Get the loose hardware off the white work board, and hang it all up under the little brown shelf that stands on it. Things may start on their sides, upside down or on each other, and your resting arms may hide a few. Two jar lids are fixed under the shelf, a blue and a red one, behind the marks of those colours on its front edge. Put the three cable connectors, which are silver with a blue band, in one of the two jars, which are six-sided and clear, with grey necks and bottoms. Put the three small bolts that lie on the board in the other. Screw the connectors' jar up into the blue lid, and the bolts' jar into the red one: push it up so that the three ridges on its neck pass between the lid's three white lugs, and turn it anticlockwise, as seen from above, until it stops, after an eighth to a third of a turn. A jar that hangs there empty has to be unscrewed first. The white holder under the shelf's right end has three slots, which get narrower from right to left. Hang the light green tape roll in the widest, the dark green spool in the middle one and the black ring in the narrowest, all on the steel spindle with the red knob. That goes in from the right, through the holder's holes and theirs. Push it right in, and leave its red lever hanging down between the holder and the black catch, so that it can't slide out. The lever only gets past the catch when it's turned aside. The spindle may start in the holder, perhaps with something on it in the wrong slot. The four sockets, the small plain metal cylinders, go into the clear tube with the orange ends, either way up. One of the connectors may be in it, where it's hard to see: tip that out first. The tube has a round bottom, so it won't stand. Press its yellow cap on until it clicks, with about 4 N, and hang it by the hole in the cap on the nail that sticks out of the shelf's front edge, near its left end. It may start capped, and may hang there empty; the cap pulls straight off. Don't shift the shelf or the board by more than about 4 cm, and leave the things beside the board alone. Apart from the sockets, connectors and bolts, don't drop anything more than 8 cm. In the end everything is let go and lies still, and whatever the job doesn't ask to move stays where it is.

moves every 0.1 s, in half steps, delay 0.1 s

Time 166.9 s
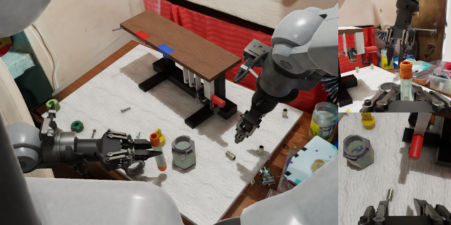C544 R532666389477596516559500581043e573538307 L479654380598519508508499400020e332592350

R528504499
R503498504
hold
hold
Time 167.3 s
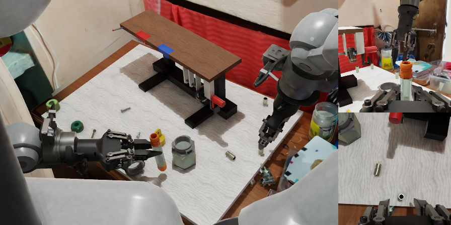C544 R535666389479597516559500580043e571537308 L479654380598519508508499400020e332592350

R498510502502500500492
R496520503500500500492
R492528499498500500487e484494527
R492526503500500500491e479492530
R500528500500500498494
